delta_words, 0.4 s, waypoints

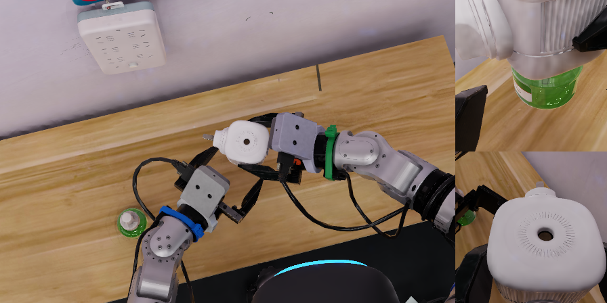R 31 905 233, -89 42 18, 18 -5 98, 59. L 14 953 213, 58 30 76, 79 -2 -61, 76. Camera 1067, 0 97 24, 100 0 0

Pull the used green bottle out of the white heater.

R right 0 tipaway 0 close 19 L right 13 down 6 away 18 tipaway 0 close 10
